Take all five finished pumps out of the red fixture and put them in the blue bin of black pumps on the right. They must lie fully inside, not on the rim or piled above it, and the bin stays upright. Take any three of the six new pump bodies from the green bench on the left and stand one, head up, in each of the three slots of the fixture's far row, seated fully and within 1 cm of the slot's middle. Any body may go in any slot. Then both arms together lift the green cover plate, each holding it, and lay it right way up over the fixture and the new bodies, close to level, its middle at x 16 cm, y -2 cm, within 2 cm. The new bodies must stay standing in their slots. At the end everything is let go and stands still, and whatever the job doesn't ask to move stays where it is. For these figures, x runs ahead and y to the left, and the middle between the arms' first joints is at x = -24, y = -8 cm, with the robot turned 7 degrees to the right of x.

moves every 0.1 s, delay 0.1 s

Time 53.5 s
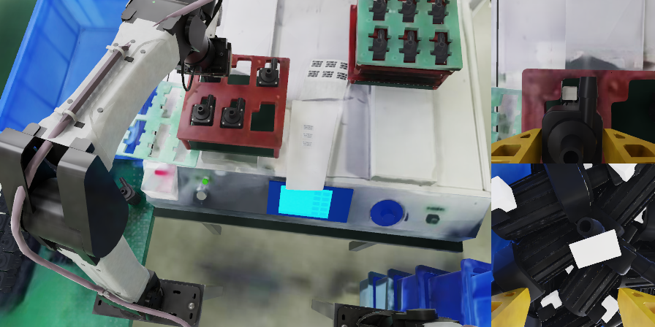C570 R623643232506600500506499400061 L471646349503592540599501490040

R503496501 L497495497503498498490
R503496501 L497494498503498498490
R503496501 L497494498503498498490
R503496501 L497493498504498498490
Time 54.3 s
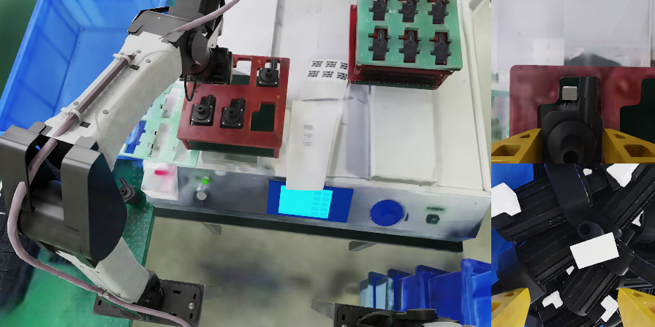C570 R624642232507600500506500400061 L471651349504591541599501489040

L496500497500498499490
L496503497499498500490
L496505496498498500490
L496505496498498500490
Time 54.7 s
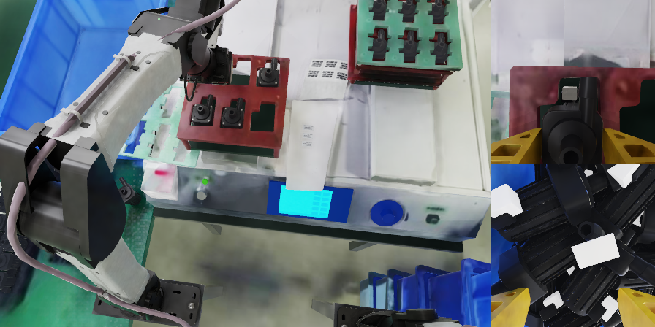C570 R624642232507600500506500400061 L471651349504591542599501489040

L496505497
L496504497
L496505497
L496504497
L496504497
L496505497
L496504497
L496504497
L496504497
L495504497
L495505497498497500490
L497504497
L497504496
L497504496
L497504497
L496504497
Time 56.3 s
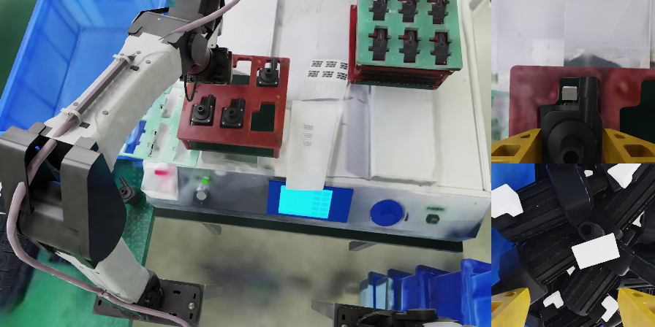C570 R624642232507600500506500400061 L471651349504591542600500490040

L496504497
L497504497
L497504496
L497504496
L497504497
L497504497
L497504497
L497504497
R498490500500500495500 L497504497498499500514
R497479500501500491500 L497504497498499500510
R494467499501500485500 L498504497499499500508
R493461499501500482500 L494504497
R495474499501500487500 L494505497
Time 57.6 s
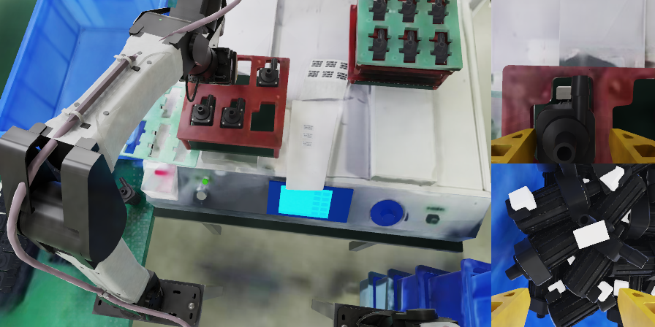C570 R623634232520598501506500400061 L472651349506591542599499489049

R493476503501499488500 L495486498502499501500
R492475507501497487500 L496467498505498499500
R487478518501493487500 L495454492505498499500
R483484527502491490500 L495441489506498499500
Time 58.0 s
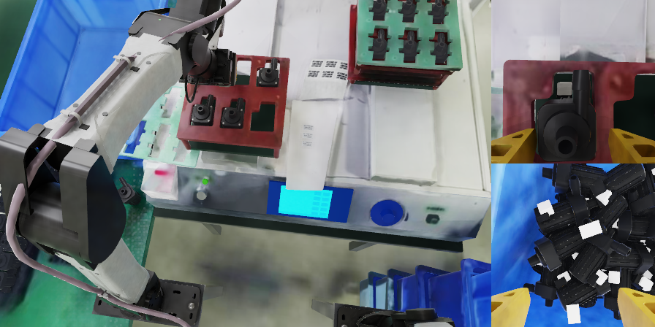C570 R621623234537593503509500400061 L471650346505592539599499490049

R481496531501490494500 L496430492510498498500
R487507519500494500500 L498439499511498498500
R486512520499494501500 L488457493510494499500
R485513526499492501500 L478474484506490500500
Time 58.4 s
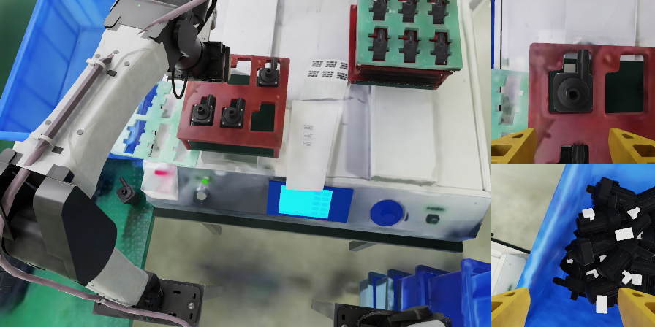C570 R616617244547587512521502402061 L470639342505591540600499491049

R482512531499490500500 L470484475503487501500
R482511531498490499500 L465487474504484501500
R482511531498490499500 L460488476505481501500
R484512530498491500500 L460488478505481501500
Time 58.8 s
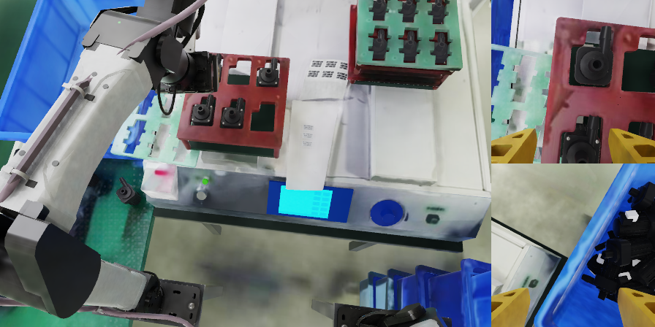C570 R610617257547585522537503407061 L464638334501592540600499501049

R485513530497492500500 L461487480506481501500
R485515531497492500500 L461489479506481502500
R486516531496492500500 L462490479506481502500
R486517531496492500500 L461489479506481502500
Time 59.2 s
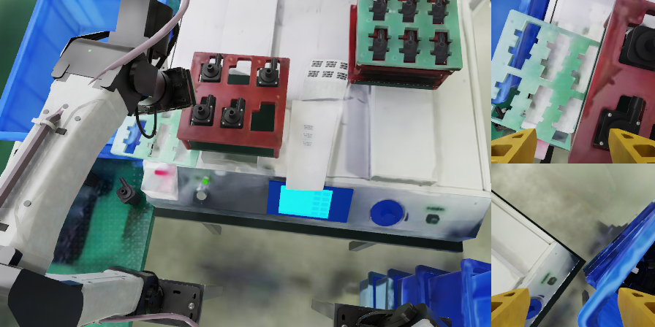C570 R603616270546583531552504414061 L453638326493591540598499518049

R486518531495492499500 L461489479506481502500
R486519531495492499500 L461490478506481502500
R483518530495492499500 L461492477506481503500
R481517529496492499500 L461493476505481503500
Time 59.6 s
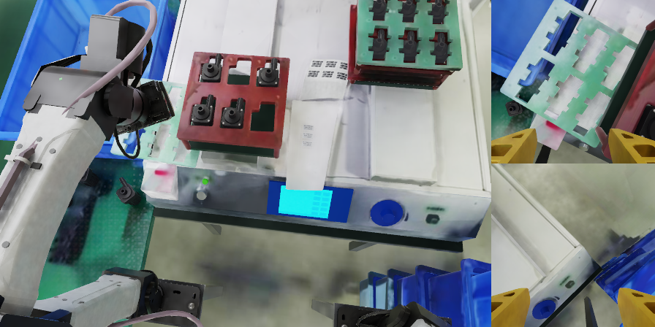C570 R596617282543581539564504423061 L443638319486590541594499535049

R480516528496492498500 L461493476504481503500
R479514527497493498500 L461494477504481503500
R478514526497493497500 L461496477504481503500
R478512527498493497500 L461497477503482503500
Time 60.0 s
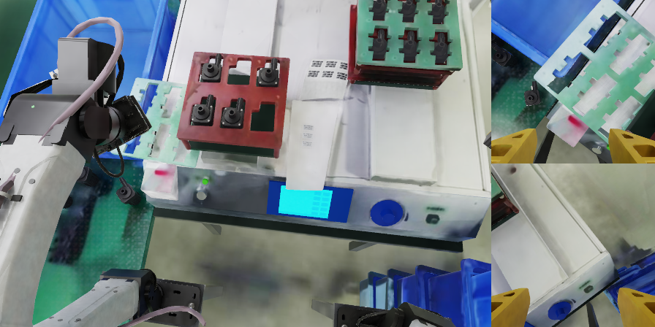C570 R587617293538580547574504433061 L432639311478590539585499552049

R477510526498494497500 L461499478503481503500
R476508525499495497500 L462501480503481503500
R475503526500495496500 L462502480502482503500
R474501525501495496500 L461505483501482503500
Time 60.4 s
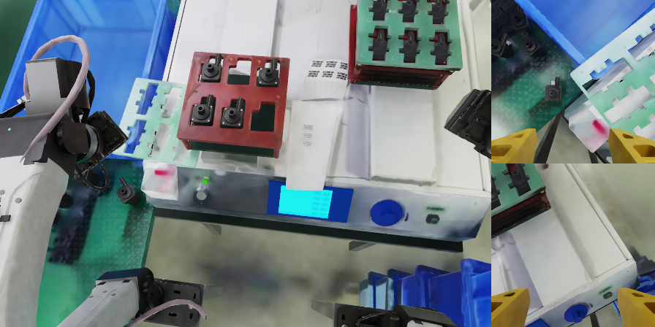C570 R576618302533578553582504443061 L422642304471590533574499567049

R473502524501496496500 L461508485501482503500
R472505523501496497500 L462512486500482502500
R471506522501497497500 L463514487499482502500
R470506522500497497500 L463515488499482501500
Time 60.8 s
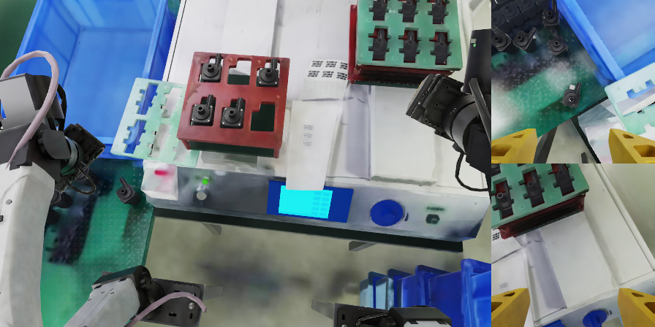C570 R563617310528576559588505453061 L411647300466590526560500580049

R470506521500497496500 L464516489499482501500
R469506521501497496500 L464516490499482501500
R469506519501498496500 L465517490499482501500
R468506519501498497500 L465517490499482500500
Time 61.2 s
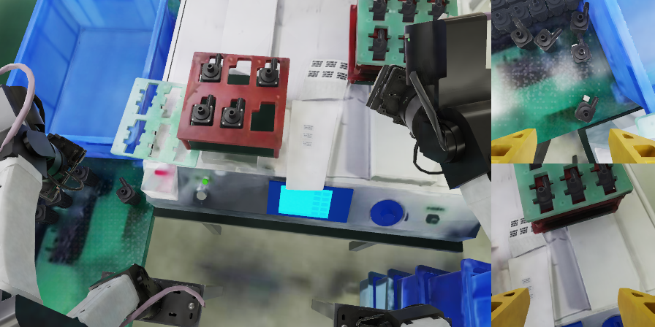C570 R550618316523575562592504461061 L400654297463591518544500590049

R468506519501498497500 L463514492500482501500
R468506519501498497500 L461511495501482501500
R468507519501498496500 L460508497502482502500
R468507520501498496500 L459507497502482502500
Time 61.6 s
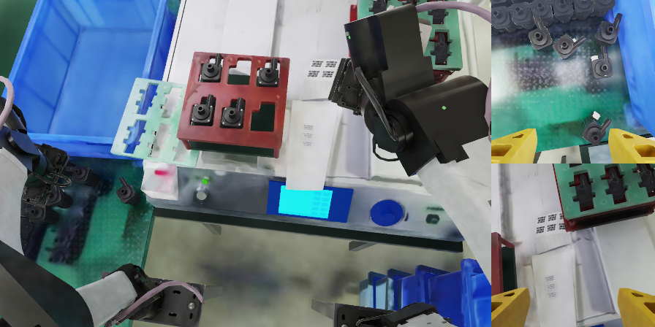C570 R536619321518574565595505468061 L390661294463592509527501596049

R467507520501498496500 L458505499503482503500
R467507520502498496500 L457504500504482503500
R466508520502497496500 L458507500503483503500
R467508520502497496500 L459510499503484503500
